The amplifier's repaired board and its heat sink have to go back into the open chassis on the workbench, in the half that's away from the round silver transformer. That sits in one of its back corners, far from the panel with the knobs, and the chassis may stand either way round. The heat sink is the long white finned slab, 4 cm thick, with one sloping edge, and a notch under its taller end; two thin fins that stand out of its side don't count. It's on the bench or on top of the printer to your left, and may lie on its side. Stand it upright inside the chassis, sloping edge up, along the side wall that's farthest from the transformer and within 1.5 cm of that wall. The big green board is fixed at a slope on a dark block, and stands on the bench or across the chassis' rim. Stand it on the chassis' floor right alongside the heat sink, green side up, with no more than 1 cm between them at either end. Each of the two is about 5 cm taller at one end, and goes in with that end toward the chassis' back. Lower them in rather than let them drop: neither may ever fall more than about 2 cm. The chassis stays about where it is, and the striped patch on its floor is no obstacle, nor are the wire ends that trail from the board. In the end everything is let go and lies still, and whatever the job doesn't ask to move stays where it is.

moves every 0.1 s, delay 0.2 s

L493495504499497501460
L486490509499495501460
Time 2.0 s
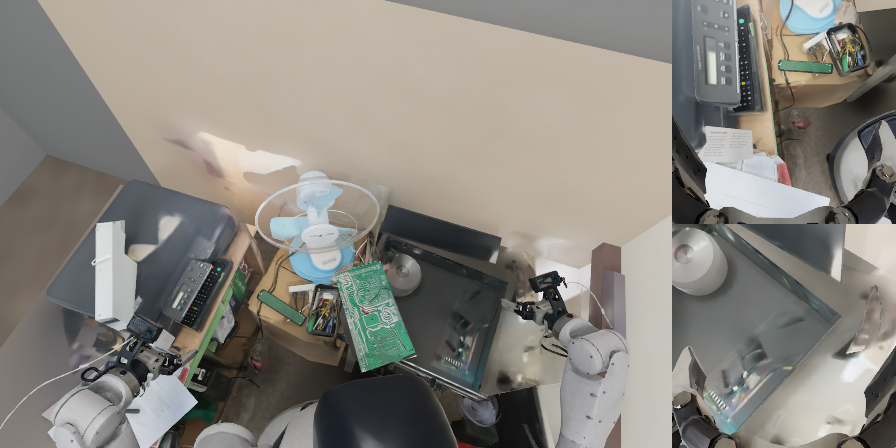C561 R629760336471556578594503533127e629758221 L405749303533558574590505457126e413751196

L473480517498491503468e471475503
L463474522497487503487e462465504
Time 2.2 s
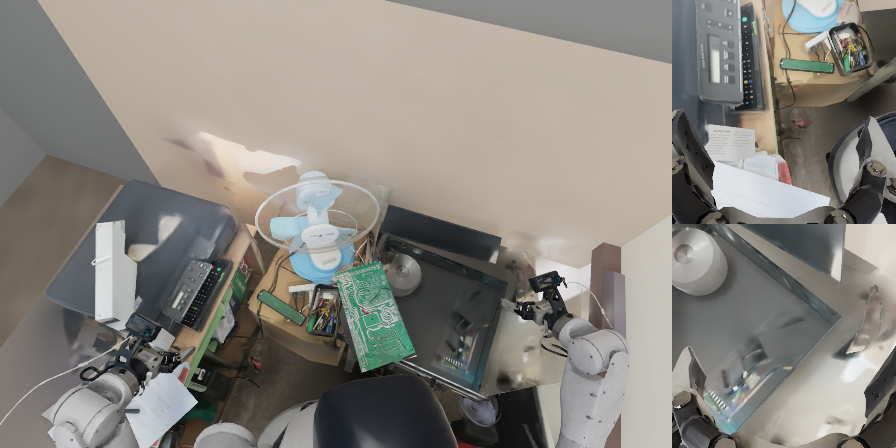C561 R629760336471556578594503533127e629758221 L404748304530559575591504459105e411750197

L454476524495484503500
L448477527495482502500
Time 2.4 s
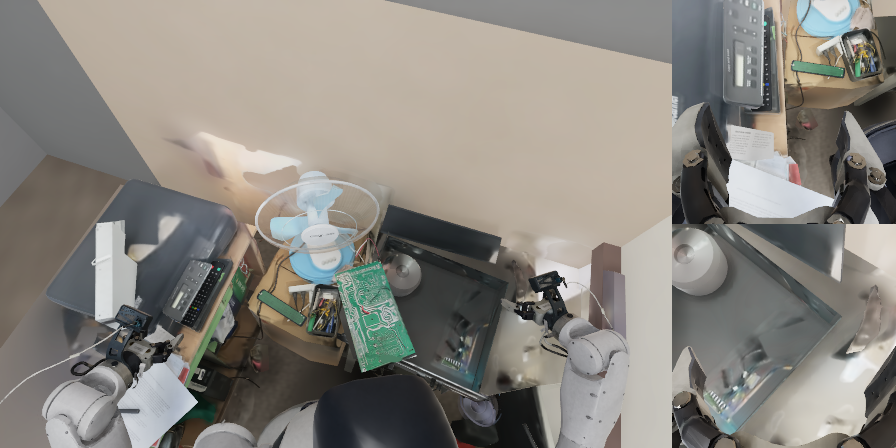C561 R629760336471556578594503533127e629758221 L398743308524560576594505467085e406746199

L446482529495481500500
L445486529495481498500e470467527
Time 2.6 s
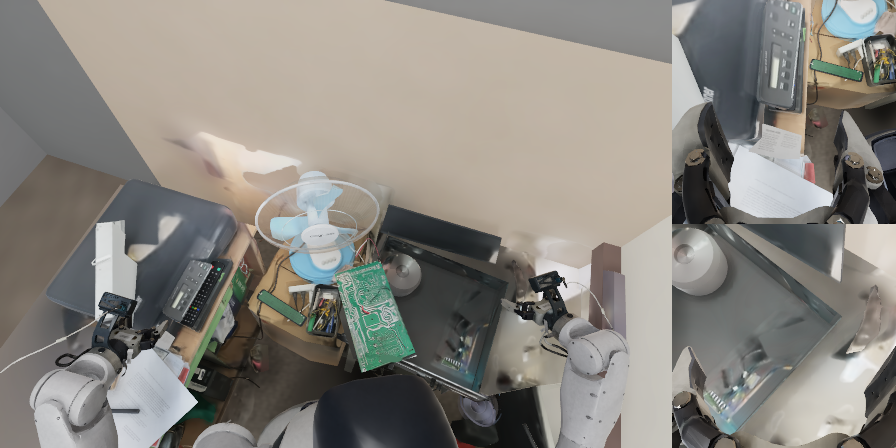C561 R629760336471556578594503533127e629758221 L388739313513564576597506478083e398739203

L449492526495483497500e475469525
L453496523495484497500
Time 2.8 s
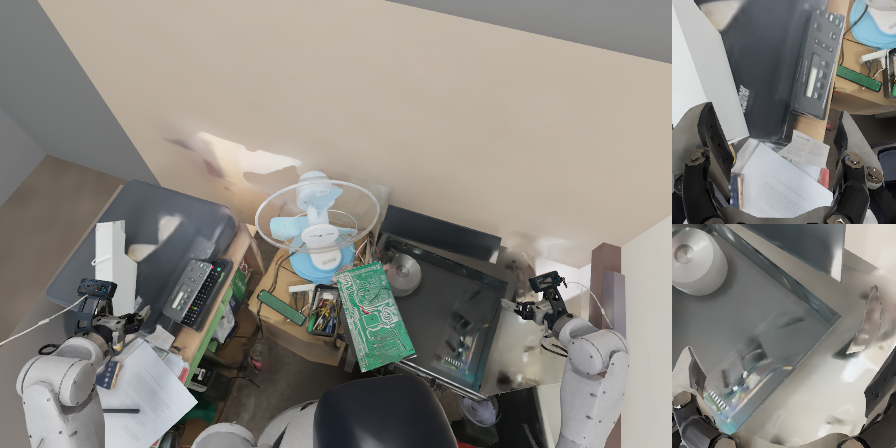C561 R629760336471556578594503533127e629758221 L377735320502566575600505492083e392734208

L462498519496487498500
L469498516497489498500
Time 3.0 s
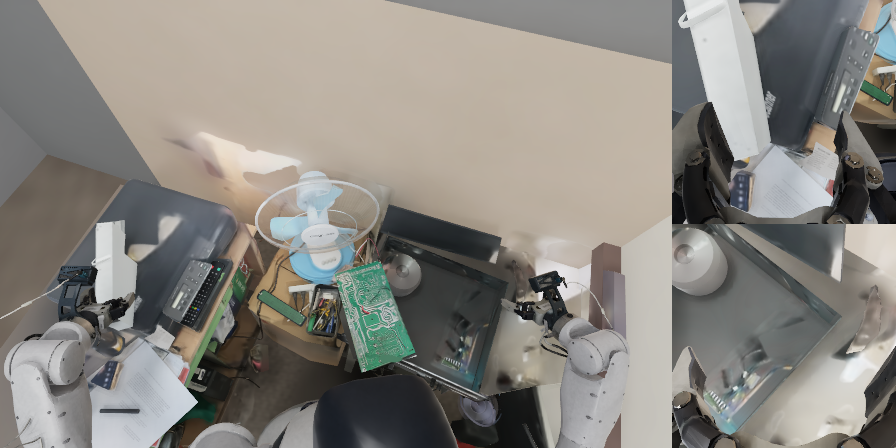C561 R629760336471556578594503533127e629758221 L367733325495569572600503504083e387728214

L479498511498492499500
L486498507498495499500
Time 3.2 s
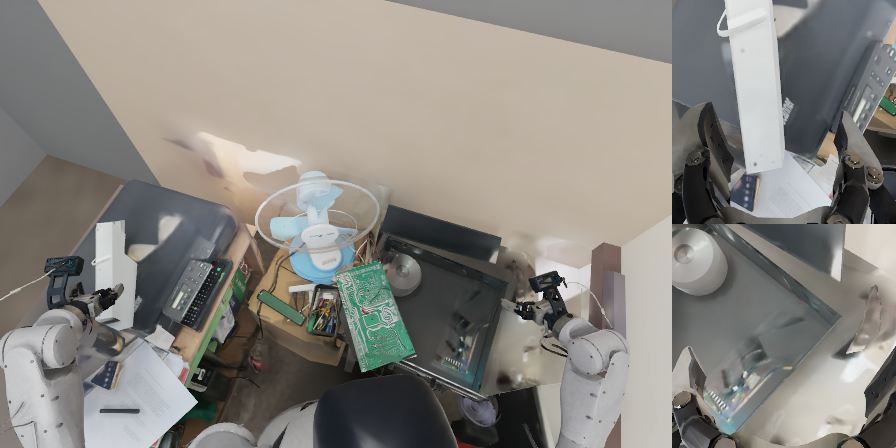C561 R629760336471556578594503533127e629758221 L360733328489571570599502513083e385724218

L494499504
L498500502
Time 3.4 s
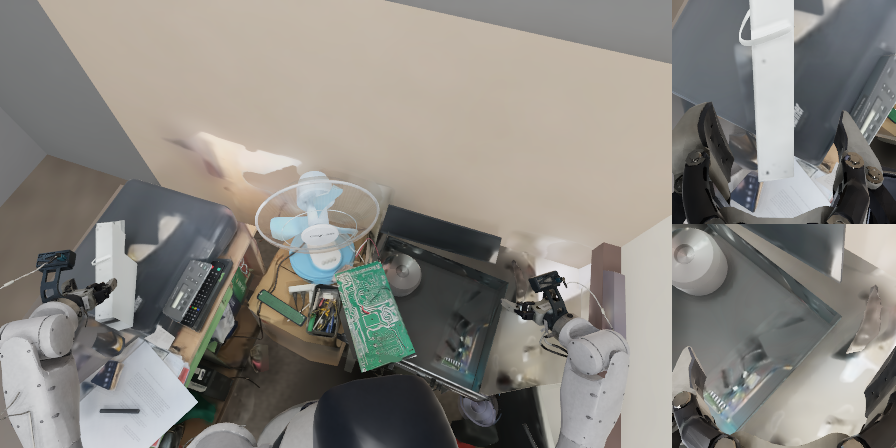C561 R629760336471556578594503533127e629758221 L357733330486572568598502518083e383721220

hold
hold
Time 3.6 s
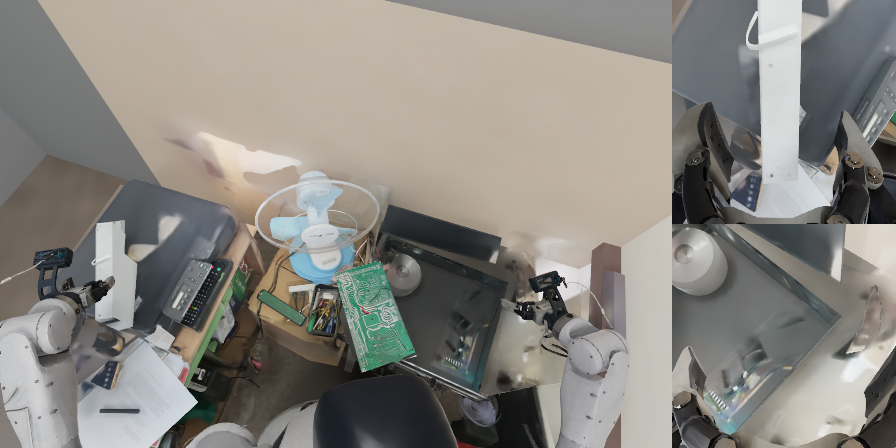C561 R629760336471556578594503533127e629758221 L356733331486573567598501519083e383720221

hold
L497506508501501501500
L494513515502502501500
L493522520501502501500
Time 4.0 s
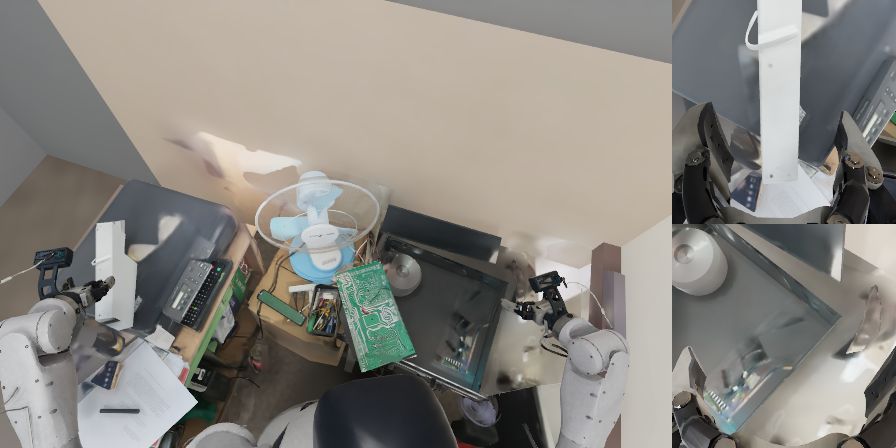C561 R629760336471556578594503533127e629758221 L356733332486572568598501519083e383720222

L493527524501501501500
L494528524
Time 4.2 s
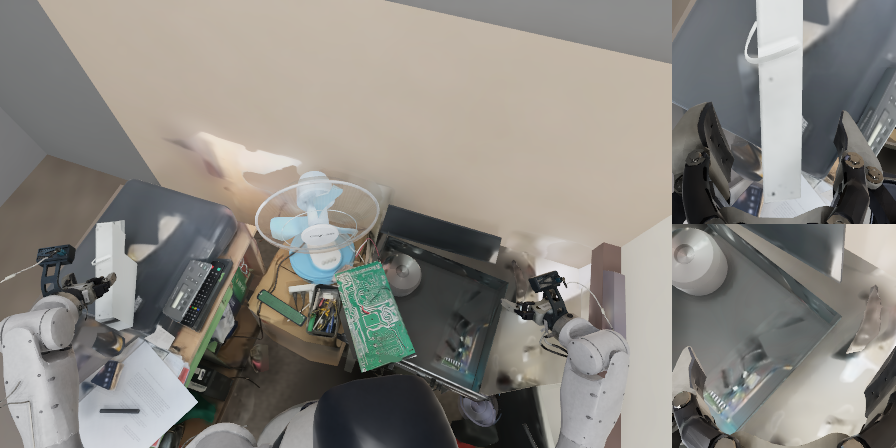C561 R629760336471556578594503533127e629758221 L354736336486571569598502518083e382719223

L495527522
L496520516
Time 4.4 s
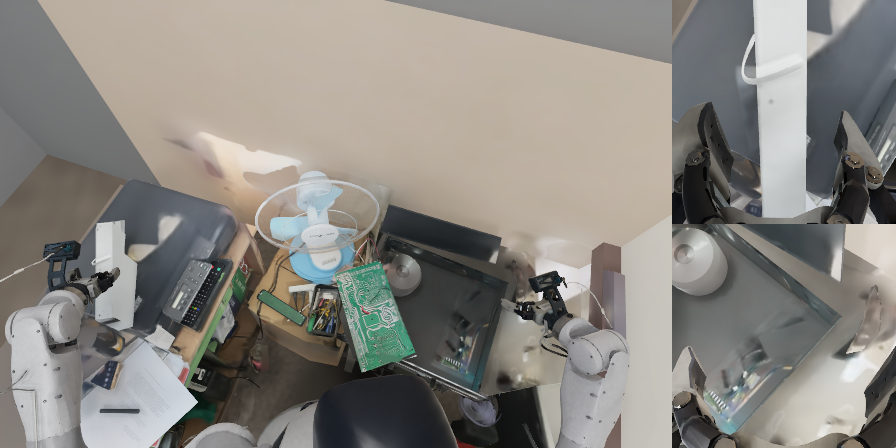C561 R629760336471556578594503533127e629758221 L353740341486570570598502517083e382718225

L497515511
L498507505
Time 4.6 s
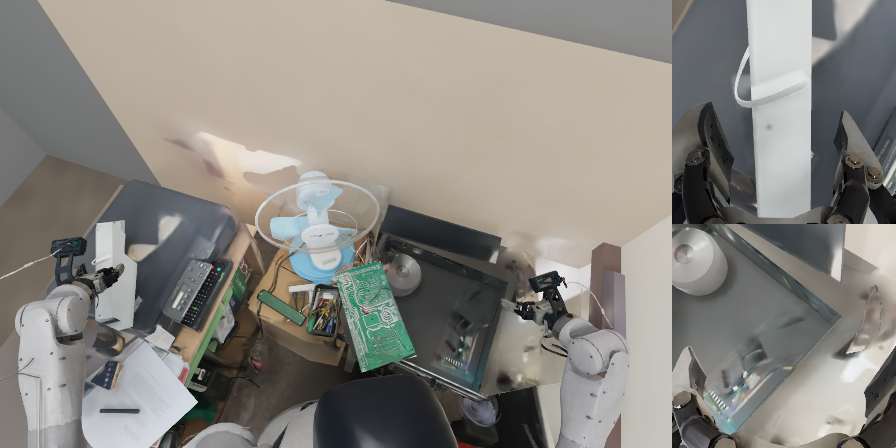C561 R629760336471556578594503533127e629758221 L353745345486570570598502517083e381716227

L500503501
hold
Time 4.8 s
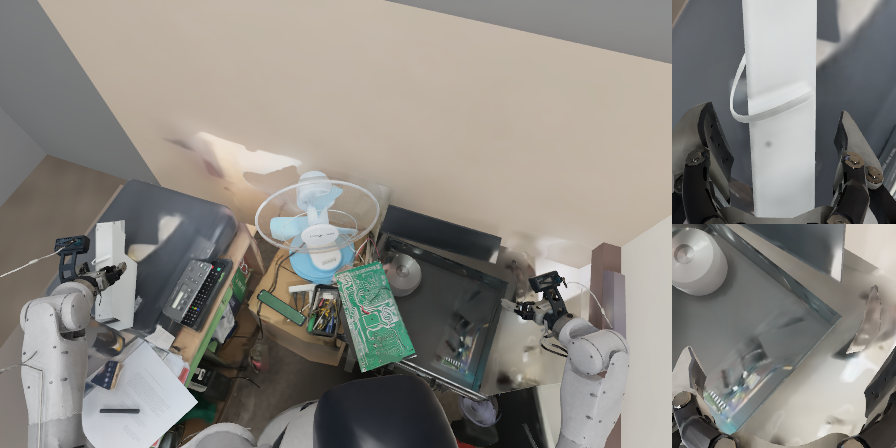C561 R629760336471556578594503533127e629758221 L352747347486570570598502517083e381714229

hold
Le502514504
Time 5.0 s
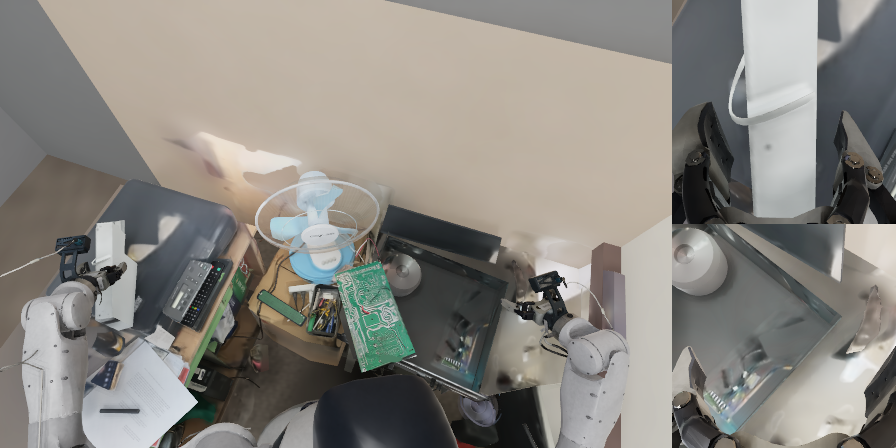C561 R629760336471556578594503533127e629758221 L352748347486570570598502517083e381715229

Le505528508
L502499502e507535512
L502498503e509536515
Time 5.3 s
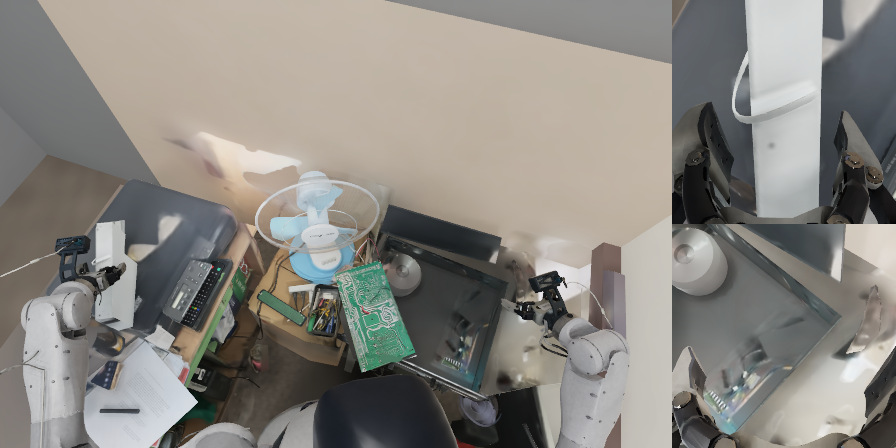C561 R629760336471556578594503533127e629758221 L351748347485571569598503518083e381717230

L502503501e511537518
L503510499e514538521
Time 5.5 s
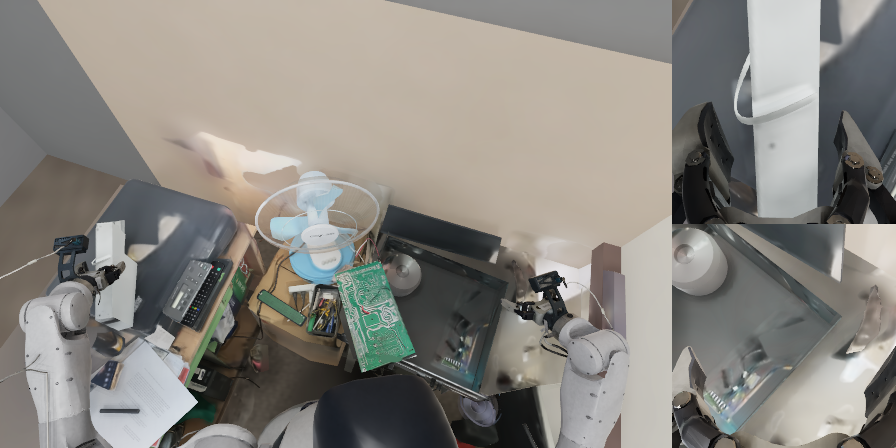C561 R629760336471556578594503533127e629758221 L351746347486569571598502518083e382723231

L504508501e514536523
L504504503
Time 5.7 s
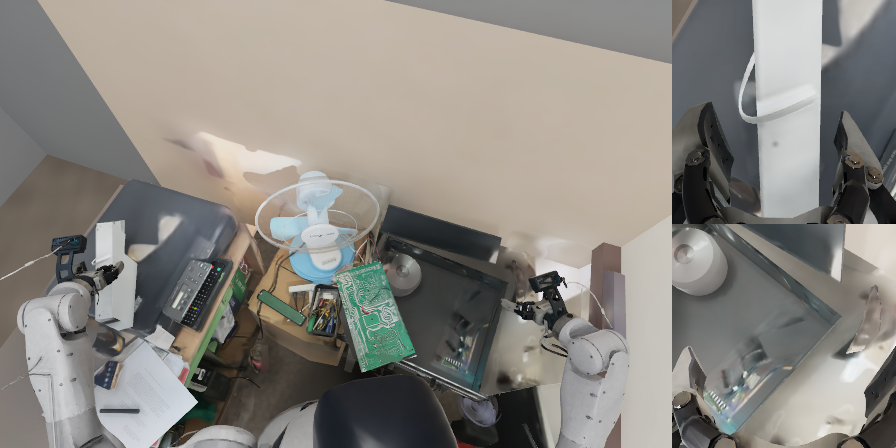C561 R629760336471556578594503533127e629758221 L351746347486569571598502518083e384728233

L504502503
L502503501
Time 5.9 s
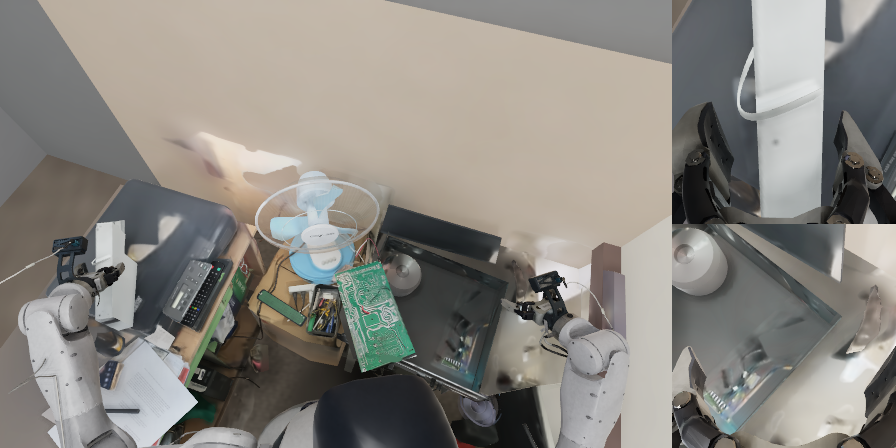C561 R629760336471556578594503533127e629758221 L351747347486570570598502518083e386733236

L501503500
hold
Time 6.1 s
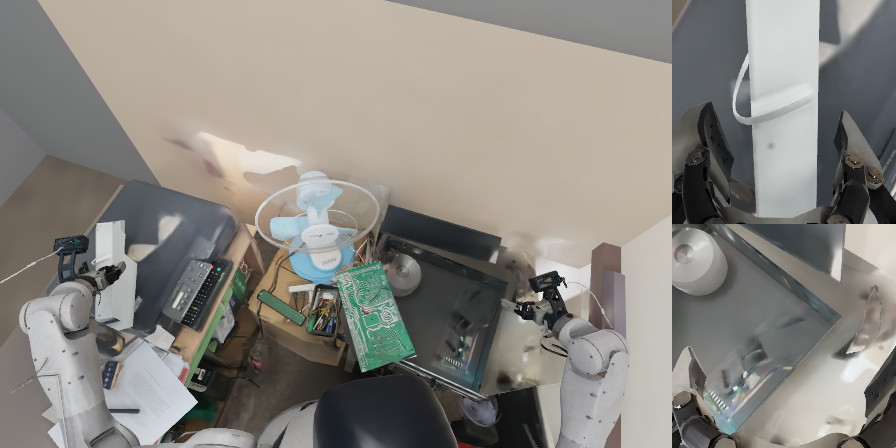C561 R629760336471556578594503533127e629758221 L352747347486570570598502517083e386734237

hold
hold
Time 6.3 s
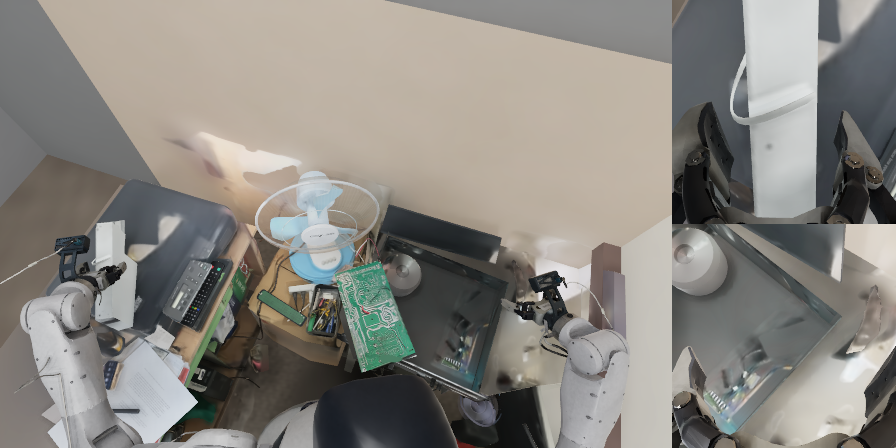C561 R629760336471556578594503533127e629758221 L352748347486570570598502517083e387735238

hold
hold
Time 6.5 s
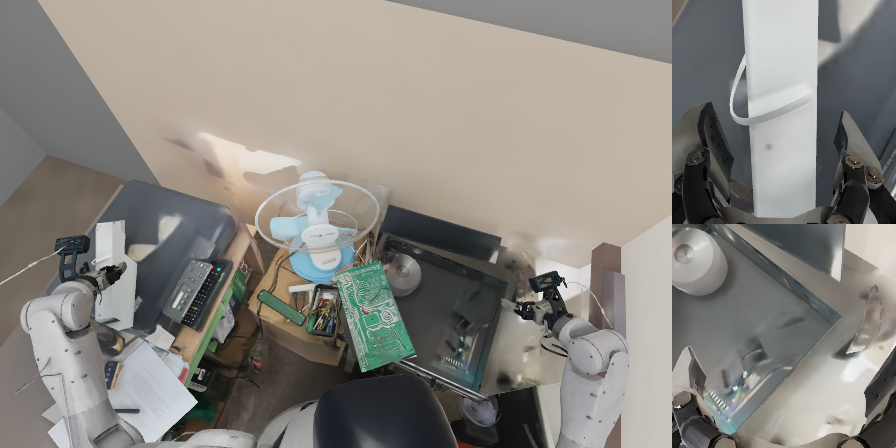C561 R629760336471556578594503533127e629758221 L352748347486570570598502517083e387736238

hold
L500500500500500500460
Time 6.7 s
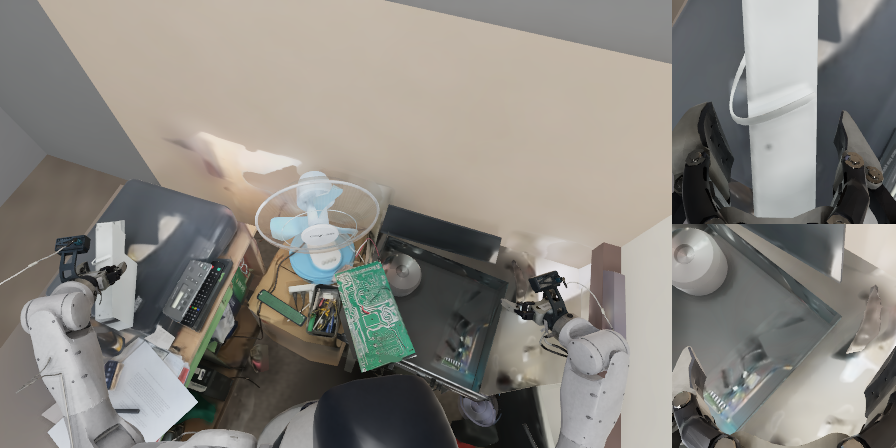C561 R629760336471556578594503533127e629758221 L352748347486570570598502517083e387736238

L500500500500500500460
L500500500500500500460
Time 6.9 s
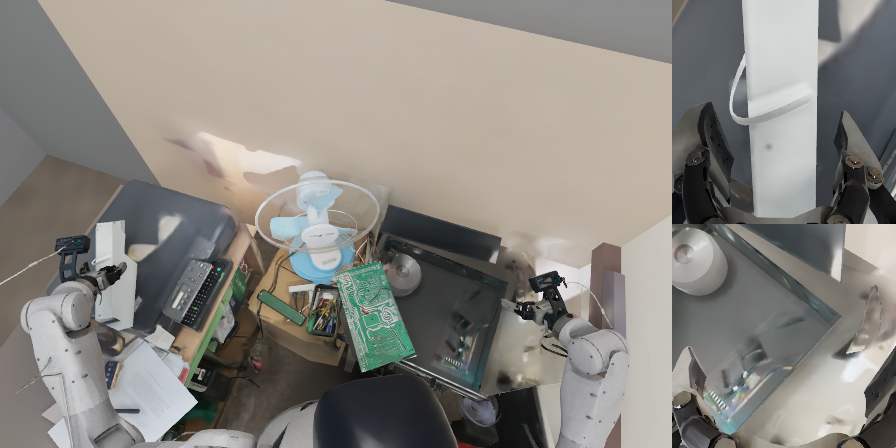C561 R629760336471556578594503533127e629758221 L352748347486570570598502517076e387736238

L500500500500500500460
L500501500500500500460
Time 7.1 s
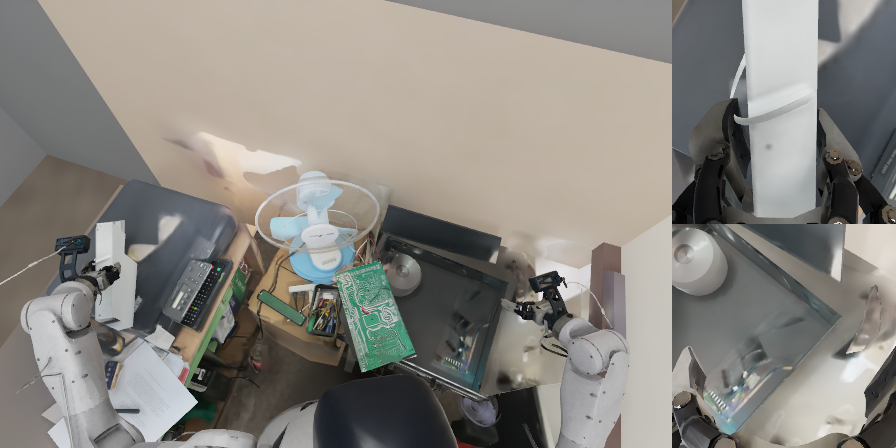C561 R629760336471556578594503533127e629758221 L352748347486570570598502517046e387736238

L500500500500500500460
L500500500500500500460
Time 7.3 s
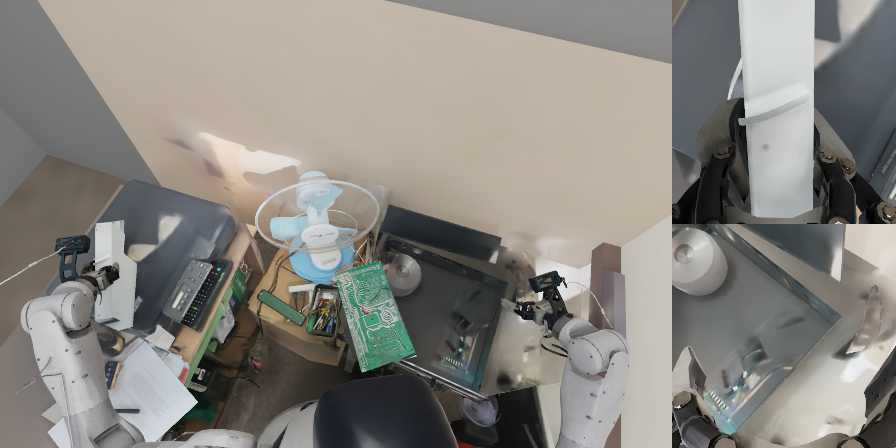C561 R629760336471556578594503533127e629758221 L352748347486570570598502517042e387736238

L501493500
L502485500
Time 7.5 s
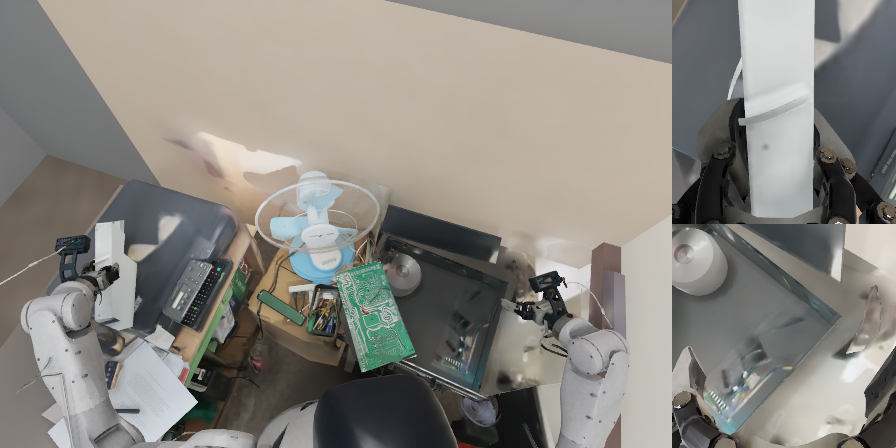C561 R629760336471556578594503533127e629758221 L352748347486570570598502517042e387736238

L514473502502503501490
L525461505505505502490e493484493
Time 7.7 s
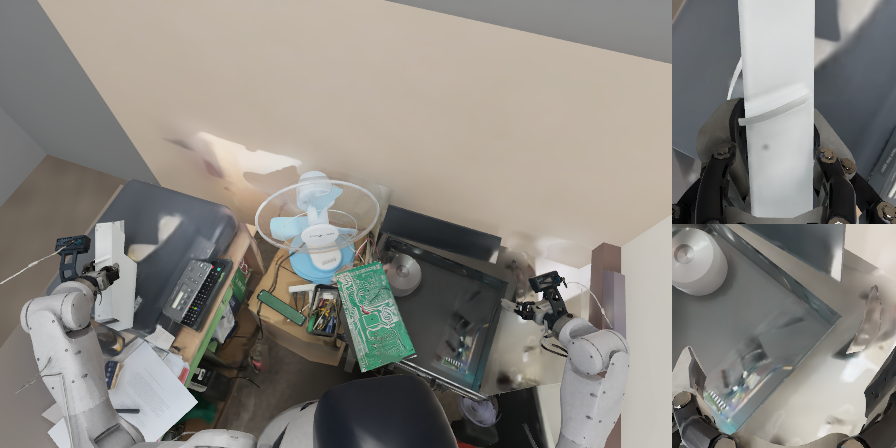C561 R629760336471556578594503533127e629758221 L352748347487571569598502517041e387736239

L544456508509509503490e495490488
L556461507510512505490
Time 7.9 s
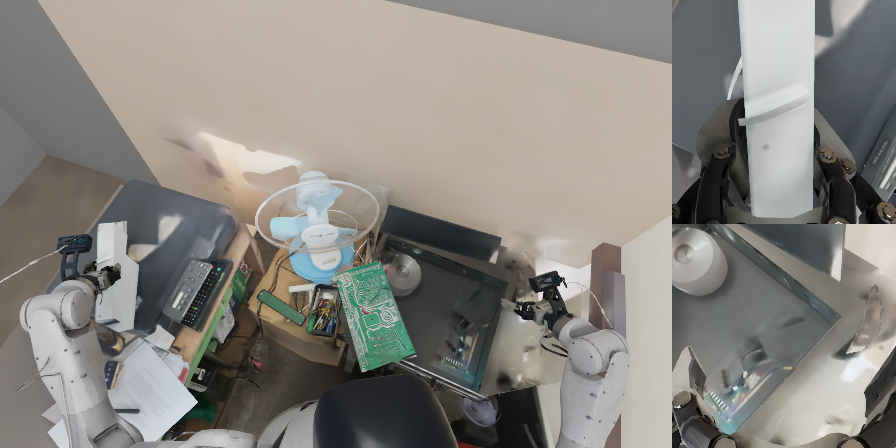C561 R629760336471556578594503533127e629758221 L356744347489571569599501515041e387735238

L567474506509514503490
L569481505508514501490
